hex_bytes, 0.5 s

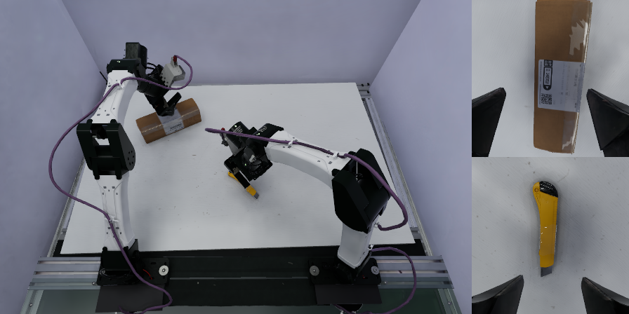R 51 776 382, -17 96 21, 74 -2 67, 63. L -247 727 664, 44 79 42, 53 15 -84, 95. Camera 854, 0 86 51, 100 0 0

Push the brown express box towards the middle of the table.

7FA80780F8007FE7EE5908107E481080C80080E012
